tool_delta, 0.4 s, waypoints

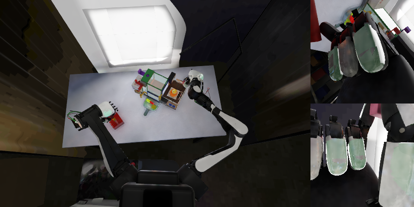R 217 992 527, -67 64 37, -48 0 -88, 12, tips 45 96 71, 49 57 75, 24 79 11, 36 79 -5, 51 78 -21. L -290 1046 299, 34 92 -20, 62 -6 78, 18, tips 20 -98 67, 22 -51 69, 16 -78 7, 32 -76 -5, 50 -74 -17. Camera 1191, 0 94 35, 100 -1 0

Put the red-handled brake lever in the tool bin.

R500500500500500500488t500500500i500500500 L493513551501512522482m500500500r500500500l500500500
